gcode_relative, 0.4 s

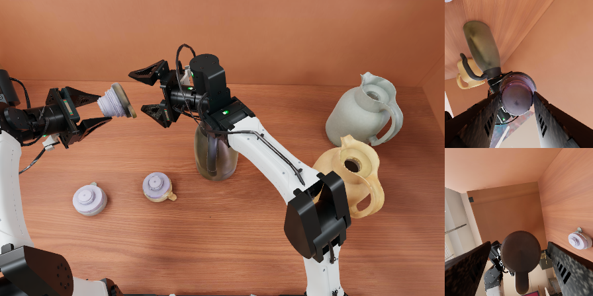R 434 183 331, 26 95 -15, -21 -10 -97, 93. L 384 265 332, 61 -66 -45, 79 47 38, 48. Camera 0 7 840, 50 -2 -87, 0 -100 2

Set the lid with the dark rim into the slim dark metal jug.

T1 G91 G1 X-13.0 Y15.0 Z0.1 A0.4 B-0.5 C0.7 S93.8
T2 G91 G1 X0.0 Y0.0 Z0.0 A0.0 B0.0 C0.0 S24.4
